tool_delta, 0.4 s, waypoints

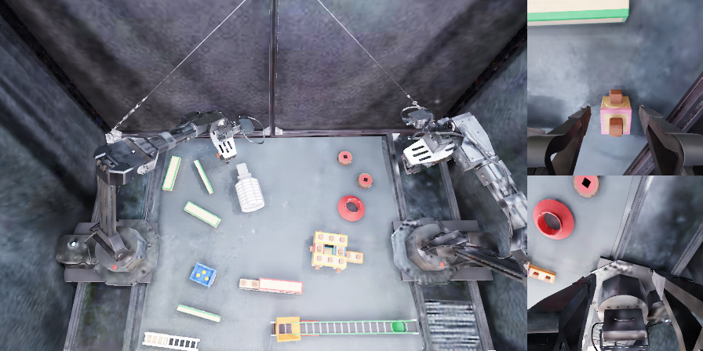R 414 823 381, 0 100 0, 94 0 35, 55. L -162 1034 539, 0 100 0, -43 0 90, 56. Camera 1056, -2 92 40, 100 2 0

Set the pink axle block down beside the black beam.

R500500500500500500501 L500500500500500500444
